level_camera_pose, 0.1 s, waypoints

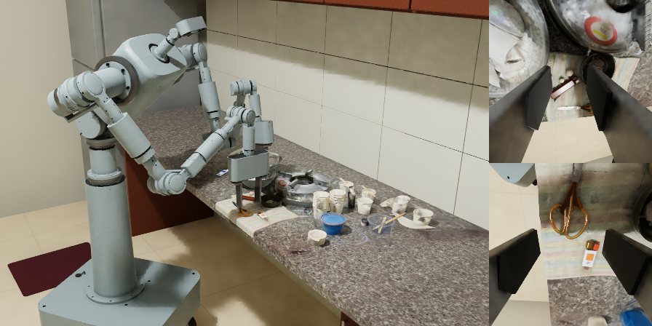R 15 780 1748, 0 100 -1, 83 1 56, 70. L 70 718 1934, 13 97 -19, 55 -23 -81, 37. Camera 845, 0 34 94, 100 0 0
R504695687500600499583501556070 L517680733513597481555477419037

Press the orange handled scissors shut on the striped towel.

done
